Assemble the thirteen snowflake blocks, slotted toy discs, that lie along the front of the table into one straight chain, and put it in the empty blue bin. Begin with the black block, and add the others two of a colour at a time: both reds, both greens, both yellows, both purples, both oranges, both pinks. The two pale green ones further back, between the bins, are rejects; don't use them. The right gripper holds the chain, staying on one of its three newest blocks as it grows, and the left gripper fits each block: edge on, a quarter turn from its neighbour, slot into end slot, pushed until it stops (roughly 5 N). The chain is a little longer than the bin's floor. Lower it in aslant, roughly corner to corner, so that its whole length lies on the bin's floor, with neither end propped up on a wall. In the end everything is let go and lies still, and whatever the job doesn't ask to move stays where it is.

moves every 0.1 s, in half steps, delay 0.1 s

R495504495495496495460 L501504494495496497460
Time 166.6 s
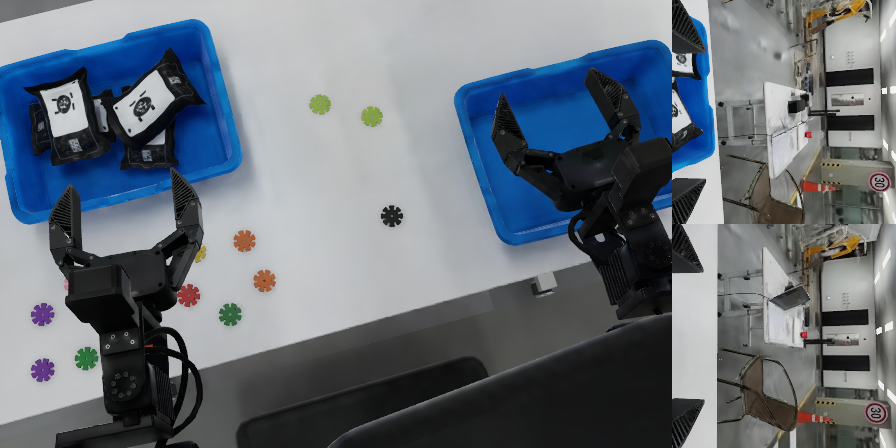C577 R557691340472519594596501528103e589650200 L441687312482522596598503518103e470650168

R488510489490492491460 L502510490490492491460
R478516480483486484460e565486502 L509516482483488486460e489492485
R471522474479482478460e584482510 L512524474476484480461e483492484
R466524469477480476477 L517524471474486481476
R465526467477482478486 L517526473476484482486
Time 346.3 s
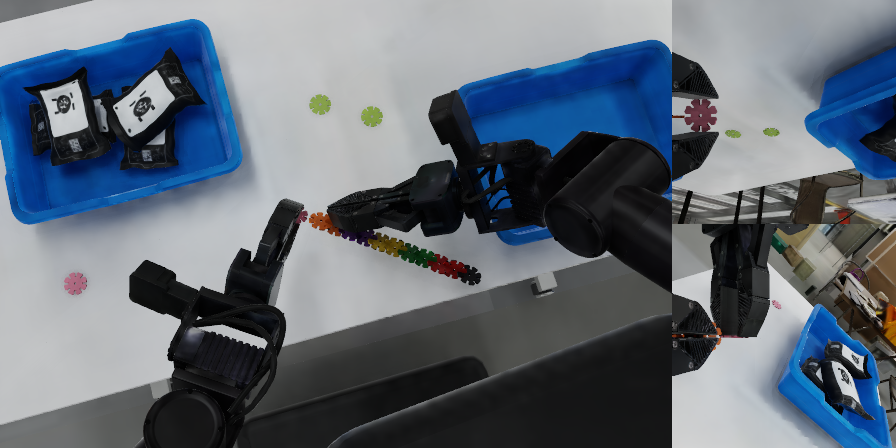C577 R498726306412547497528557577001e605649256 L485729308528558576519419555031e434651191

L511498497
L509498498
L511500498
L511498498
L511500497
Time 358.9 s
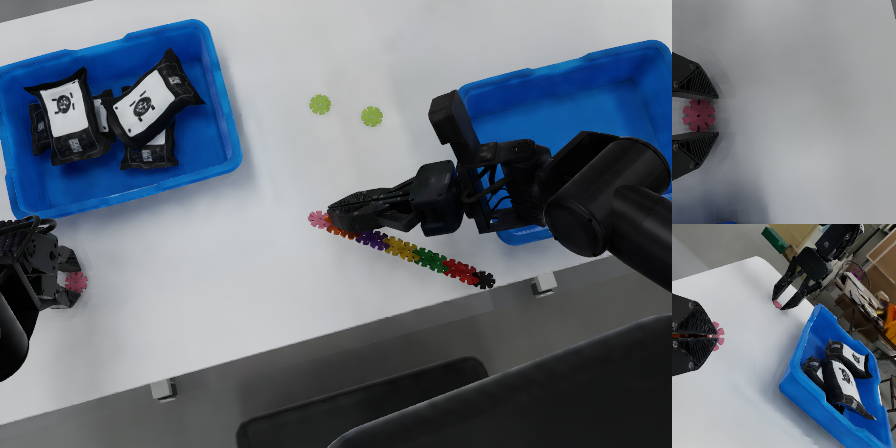C577 R498726305412548497528557577002e605649256 L404753288500600500496500600031e418640216

L499498498500500500486
L500478498
L506458501
L526446511511504498490
L546442515521508497490
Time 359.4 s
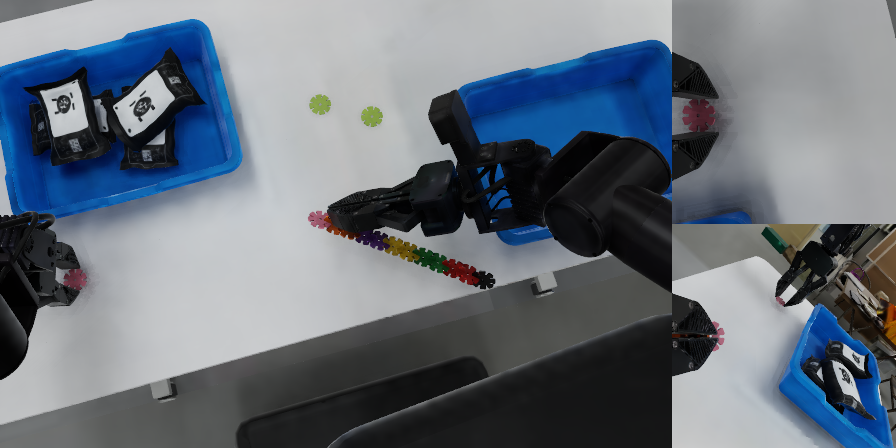C577 R498726305412548497528557577002e605649256 L408744291501600506498494600031e416639211

L559454510526510496490
L560468508526510496490
L551480502519508496490
L552482505519508496490e508506459
L559482512521508497490e513510462
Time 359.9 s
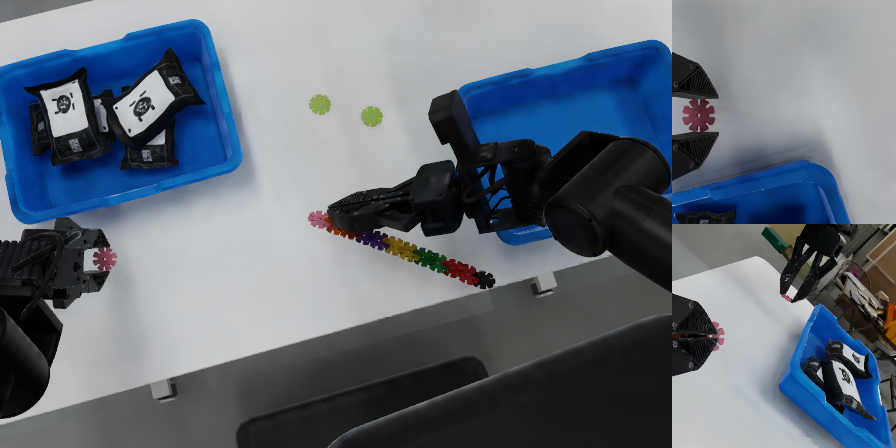C577 R498726305412548497528557577002e605649256 L422736296505596527505473596031e414638200

L567484512520508495490
L569488513520508495490
L568488517522506495490
L569490513517506496490
L571492511517508496490
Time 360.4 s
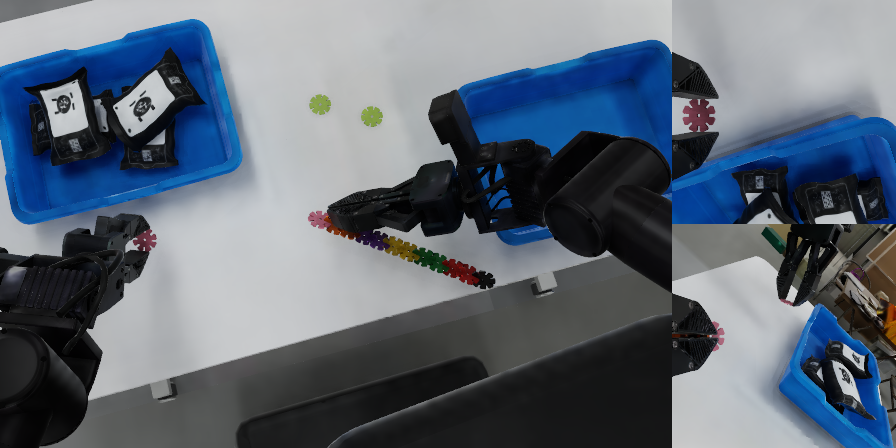C577 R498726305412548497528557577002e605649256 L439732301510589544511455588031e418641194

L574492516520508495490
L571494511518508494490
L571496511519508496490
L573496514521508497490e537522482
L574498510518508494490e539524485
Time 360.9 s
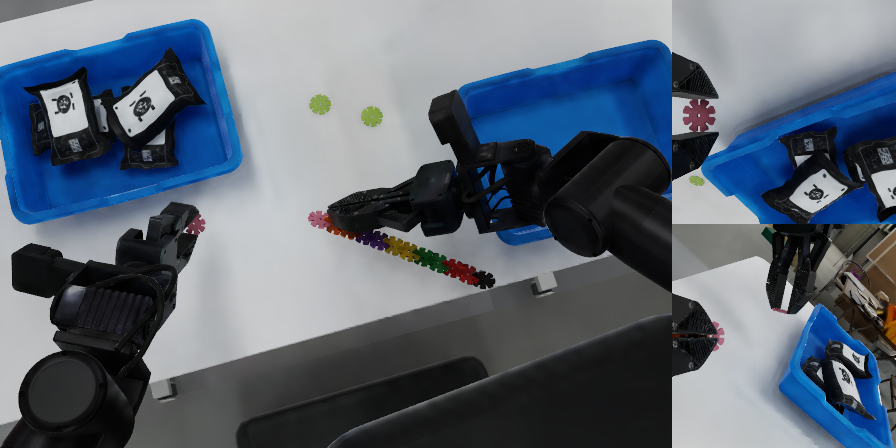C577 R498726305412548497528557577002e605649256 L454729306515580559516439578031e423644191

L572500509520506493490
L569500511522508495490
L569504504517508496490
L559502504519508496490
L550502504519506496490
